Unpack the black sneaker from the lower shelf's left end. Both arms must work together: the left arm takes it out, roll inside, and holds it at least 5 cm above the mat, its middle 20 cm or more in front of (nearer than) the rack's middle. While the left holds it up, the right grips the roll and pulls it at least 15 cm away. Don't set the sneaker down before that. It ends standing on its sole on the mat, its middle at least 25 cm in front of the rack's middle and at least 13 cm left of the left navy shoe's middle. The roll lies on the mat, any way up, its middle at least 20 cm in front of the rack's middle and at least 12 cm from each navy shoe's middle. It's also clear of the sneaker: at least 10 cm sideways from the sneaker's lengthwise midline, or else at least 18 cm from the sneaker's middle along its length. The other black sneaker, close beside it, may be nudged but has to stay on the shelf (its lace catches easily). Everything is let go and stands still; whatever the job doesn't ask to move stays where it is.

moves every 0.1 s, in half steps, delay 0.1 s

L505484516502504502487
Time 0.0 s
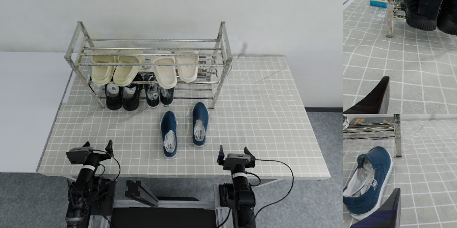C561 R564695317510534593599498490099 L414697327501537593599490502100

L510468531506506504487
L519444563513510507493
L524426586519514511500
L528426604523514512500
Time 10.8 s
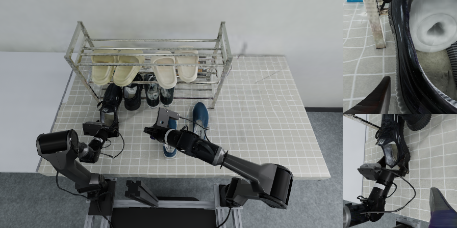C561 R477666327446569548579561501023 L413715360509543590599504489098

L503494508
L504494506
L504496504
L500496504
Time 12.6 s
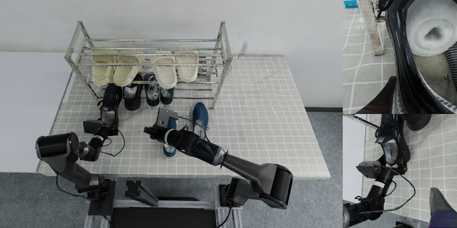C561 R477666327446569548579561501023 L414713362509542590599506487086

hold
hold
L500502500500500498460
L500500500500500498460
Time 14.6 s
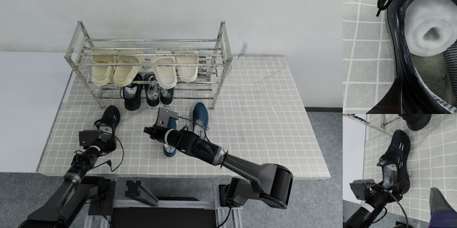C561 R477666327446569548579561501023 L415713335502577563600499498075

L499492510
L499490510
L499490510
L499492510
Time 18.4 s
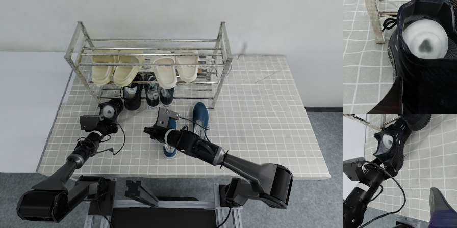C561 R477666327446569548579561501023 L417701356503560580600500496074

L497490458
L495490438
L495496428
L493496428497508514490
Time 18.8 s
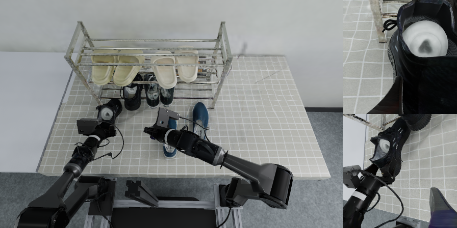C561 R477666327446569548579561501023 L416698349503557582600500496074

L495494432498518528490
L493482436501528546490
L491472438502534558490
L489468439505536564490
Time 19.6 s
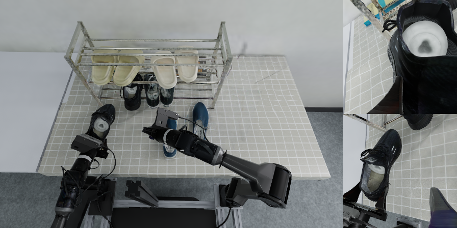C561 R474666327446569548579561500023 L413688329498548588581552473074

R378480473471514516500 L493474458503518546490
R356498479471516520500 L500486474500512524490
R349514487473516520500 L503494486499506510490
R356538503481514517500 L504498494
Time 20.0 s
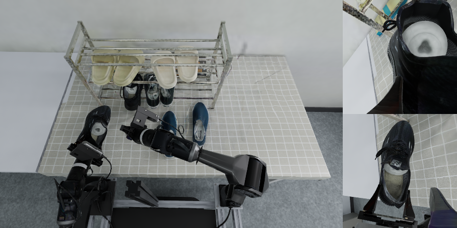C561 R453663324442570542573568487023 L411685323495544590563571469074

R367552514489512513500 L504498498
R395550518497508510500 L504498498
R415538518501504512500 L504498498
R451516512501502510500
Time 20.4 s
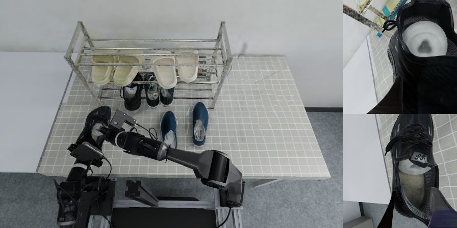C561 R432674326442570541569570479023 L411685322495544590562572469074

R476498506501500508500
R490490503500500506500
R494488500
R496490500
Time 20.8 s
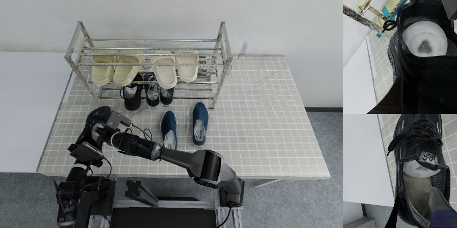C561 R428676327441569542567571479023 L411684322496544590563571468074

R496492500
R496494500
R498494500
hold
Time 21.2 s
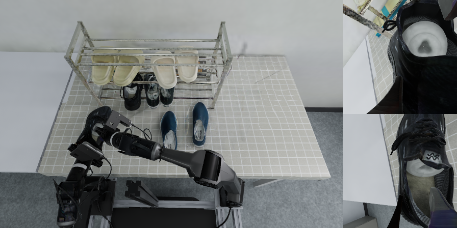C561 R427675327439568542566572479023 L411684322496544590563571468074

hold
R485510511500500502500
R470522522500500504500
R460534531502500504500
R459544537502500504500
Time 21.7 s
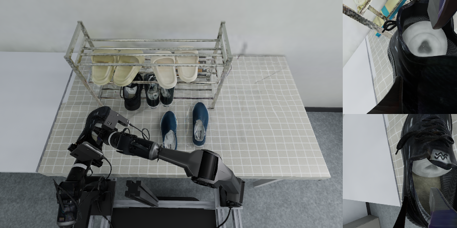C561 R424676328438566542565574480023 L411684322496544590563571468074

R462542535
R466536533
R472530528502500502500
R474526526
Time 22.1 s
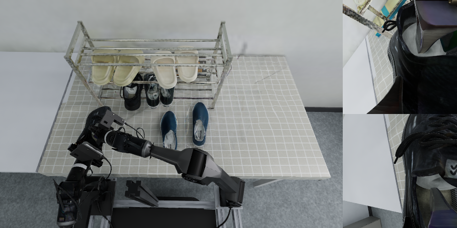C561 R417683333437565542563575480023 L411684322496544590563571468074

R485518517
R495510512
R501506508
R501502508
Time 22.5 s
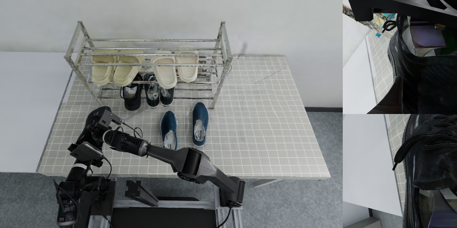C561 R414686335436564543563575481023 L411684322496544590563571468074

R500502506
R502504506
R502506504
R502504504
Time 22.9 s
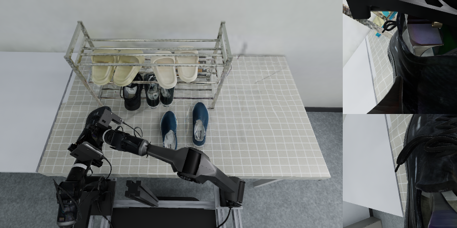C561 R414685335436564543563576481023 L411684322496544590563571468074

R502504502
hold
hold
hold
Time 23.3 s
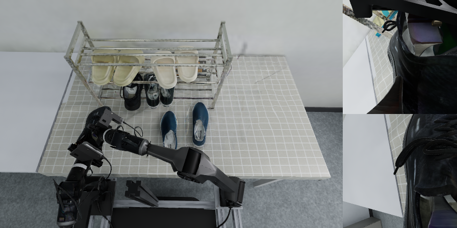C561 R415686336436564543563575481023 L411684322496544590563571468074

R500502500500500502478
R500502500500500502478
R500502500498500500491
R500496500
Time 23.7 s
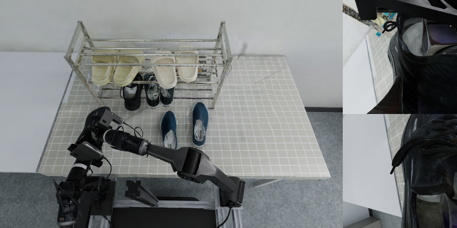C561 R414687335436564542563575481000 L411684322495544589563571468074

R502496502
R502496502
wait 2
R505492492496494502500
R510486479492488503500
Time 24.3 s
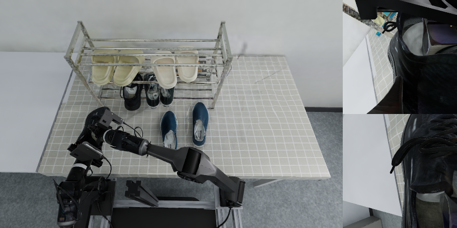C561 R414687335436564542563575481000 L411684322495544589563571468074

R518480471488484503500
R519474464486482505500
R527468464486484505500
R533464463488484505500
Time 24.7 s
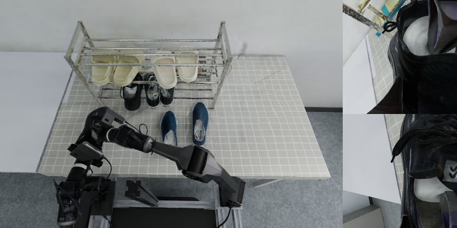C561 R418683331432566532563575480000 L411684322495544589563571468074

R546458469492490505500
R554456472496492502500
R570456473500494498500
R582460470504494494500
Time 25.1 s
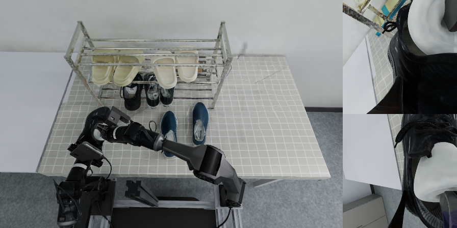C561 R425675327429566526563575482000 L411684322495544589563571468074

R599492459516488479500
R608522448529480464500
R600564446540470451500
R586592447546460444500
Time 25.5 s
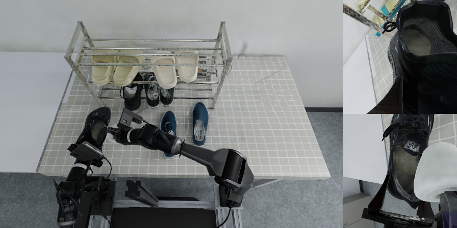C561 R442673322435570528572569493000 L411684322495544589563571468074

R565608455546452444500
R549612462544448445500
R534608467544444449500
R522604470542442451500
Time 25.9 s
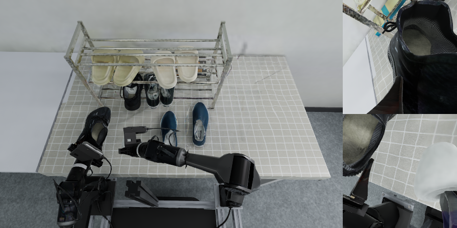C561 R453688315450581531586542528000 L411684322495544589563571468074

R512602475541442453500
R506596475537444455500
R503578480529452464500
R501564482524460470500
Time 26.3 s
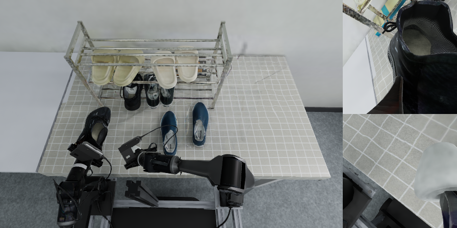C561 R456703312462586535579512560000 L411684322495544589563571468074

R501540486515474483500
R499524490507486491500
R499514492504494496500
R499512492
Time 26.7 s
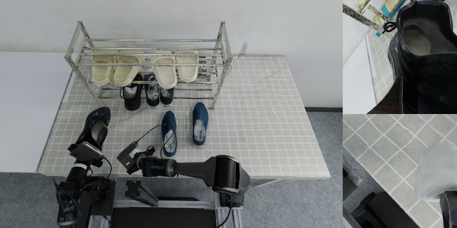C561 R456708311465586536572500570000 L411684322495544589563571468074

R499512490
R499512490
R502510494
R502506496
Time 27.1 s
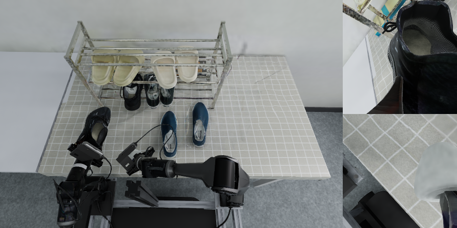C561 R455708311465586536570499571000 L411684322495544589563571468074

R502504498
hold
hold
hold
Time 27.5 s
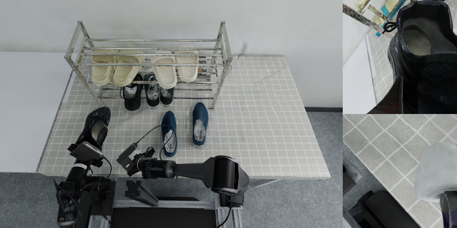C561 R456709310465586536570498571000 L411684322495544589563571468074

hold
R498516502 L498506504499494488490
R498532502 L496512506498486476490
R498540502 L493524513497474456490
R500542502 L489536515494464442490
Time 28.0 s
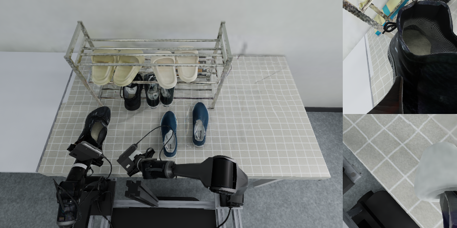C561 R456712310465586536570498571000 L411684323496544590570566471074

R500536502 L487544517493456432490
R500532502 L485546519493454428490
R500528500 L485550519493452430490
R500526500 L487554517495452428490
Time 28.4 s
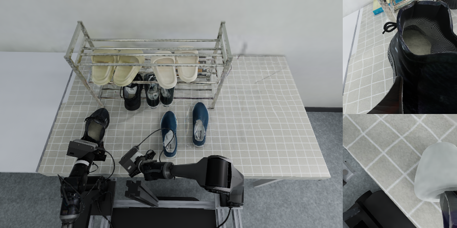C561 R456719310465586537570498571000 L410690326492549587593536488074

R500516500 L487558515492458442490
R500508500 L489562513488466451490
L493564509484478469490
L494564506483486481490
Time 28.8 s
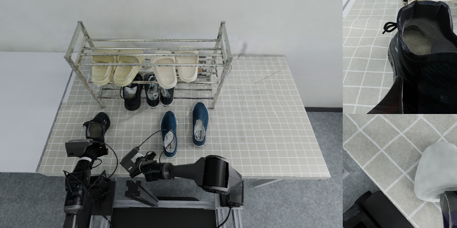C561 R456721310465586537570498571000 L408699329490556582599506508074

L496564502481492489490
L496564500479496494490
L497576488473496494490
L499586480467498494490
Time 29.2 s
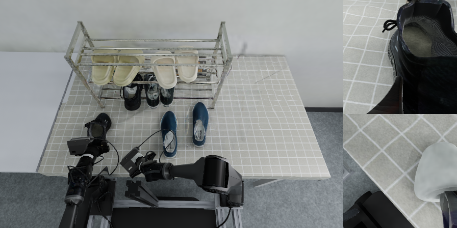C561 R456721310465586537570498571000 L407704332490561579599501512074

L500586474465498495490
L502580470468500496490
L502562472476500498490
L502546472480500497490
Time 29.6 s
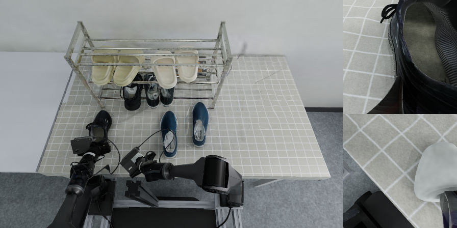C561 R456721310465586537570498571000 L407712332491568573599500513074

L502540472482500497490
L502538472482500499490
L502538472482500499490
L502536472482500499490
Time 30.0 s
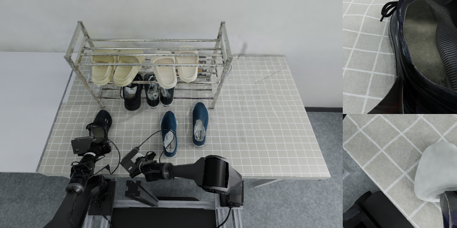C561 R456721310465586537570498571000 L407713332491568572599500513074

L502532474484500497490
L504528478486500497490
L503522482490500497490
L503514488494500496490
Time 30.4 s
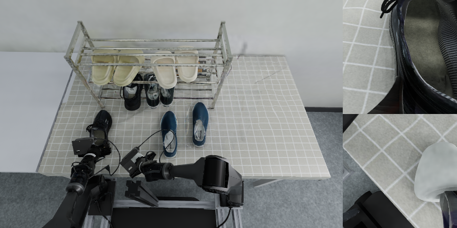C561 R456721310465586537570498571000 L407716330490571570599502512074

L503508492
hold
hold
hold
